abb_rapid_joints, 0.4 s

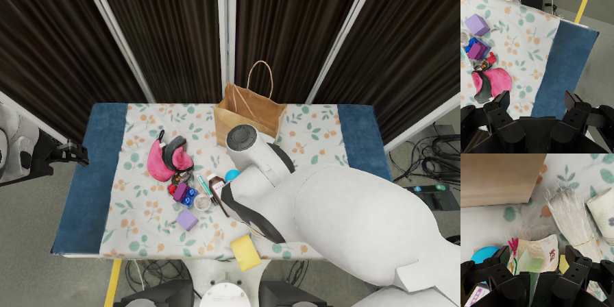R joints 14 9 6 -142 -22 147 24, 441 -116 82, 2 -20 -98, -51 -84 16, 81. L joints 6 -24 12 -140 5 117 134, 398 379 310, 0 0 -100, -27 96 0, 80. Camera 195 -40 882, 39 2 -92, 1 -100 -2
T_ROB_R: MoveAbsJ [14.0,9.2,5.8,-142.2,-22.3,146.8,24.4], vmax, fine, tool0;
T_ROB_R: g_MoveTo 80.6;
T_ROB_L: MoveAbsJ [5.6,-23.9,11.6,-140.2,5.0,116.8,133.6], vmax, fine, tool0;
T_ROB_L: g_MoveTo 80.0;

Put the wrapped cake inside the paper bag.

T_ROB_R: MoveAbsJ [10.8,11.5,6.8,-144.8,-16.0,153.9,17.3], vmax, fine, tool0;
